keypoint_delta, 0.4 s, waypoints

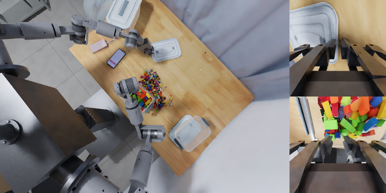R -117 948 115, 0 100 0, 74 0 -67, 28. L 57 1077 508, 34 94 8, -91 34 -23, 12. Camera 1100, 1 99 13, 100 -1 0

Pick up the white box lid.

R500496502496500502503500496 L502502500494502499502499501
